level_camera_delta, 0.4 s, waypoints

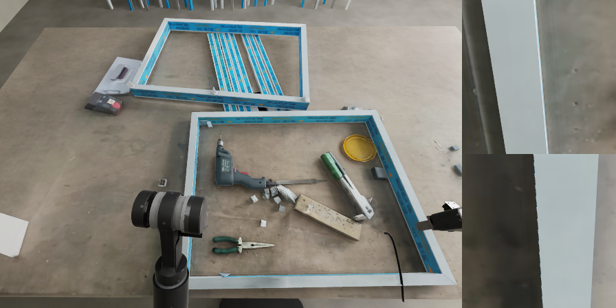R 601 617 76, -2 100 -1, 100 2 -3, 80. L -135 595 88, 0 100 8, 100 1 -6, 63. Camera 717, -1 89 46, 100 1 0

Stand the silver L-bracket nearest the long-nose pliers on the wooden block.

R498499501 L647505504510509498484
